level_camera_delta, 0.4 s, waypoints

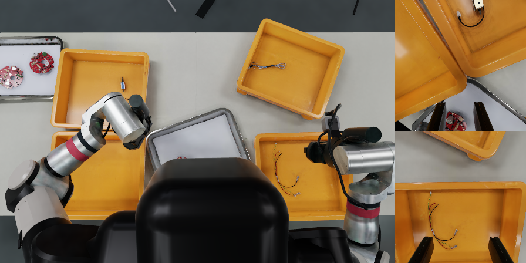R 389 828 67, 3 99 15, 100 -3 -1, 65. L -194 888 124, -1 100 -6, 45 6 89, 30. Camera 998, 0 99 15, 100 0 0

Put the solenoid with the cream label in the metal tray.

L415511578497472503499
